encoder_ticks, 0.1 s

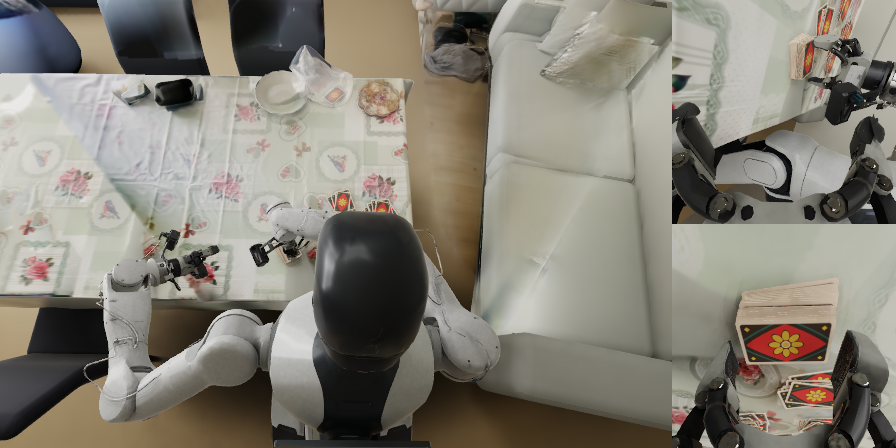R joints -6 -114 -15 -49 -17 -41 67, 334 200 36, -4 9 -99, 88 48 1, 88. L joints 128 -37 -127 -94 -32 -5 -76, 270 424 115, 39 -72 -58, 28 -50 82, 120. Camera -16 34 1228, 35 0 -94, 1 -100 0
1981,752,1873,1492,1851,1586,2808,88,3500,1632,598,983,1687,1992,1183,120

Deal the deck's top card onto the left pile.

1969,747,1864,1510,1839,1581,2795,87,3500,1632,598,983,1687,1992,1183,120
